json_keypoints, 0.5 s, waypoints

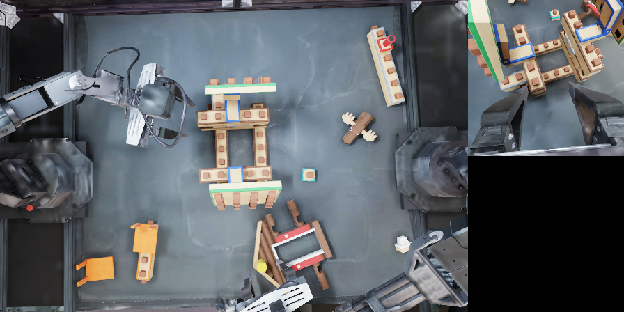R -221 -41 52, 38 13 -92, 35 -94 1, 64. L 115 115 170, -19 -71 -68, -97 24 1, 57. Camera -8 15 856, 7 1 -100, -3 -100 -1
{"right": {"points": [-266.1, -57.0, 162.3, -235.5, -1.9, 51.8, -206.0, -80.9, 52.7]}, "left": {"points": [137.1, 200.3, 251.6, 77.6, 123.9, 171.0, 151.9, 105.5, 169.9]}}

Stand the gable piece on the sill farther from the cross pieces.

{"right": {"points": [-264.4, -54.5, 152.2, -233.0, 0.6, 41.8, -204.4, -79.6, 42.7]}, "left": {"points": [138.3, 201.0, 250.3, 77.0, 124.4, 171.0, 152.4, 105.5, 169.1]}}
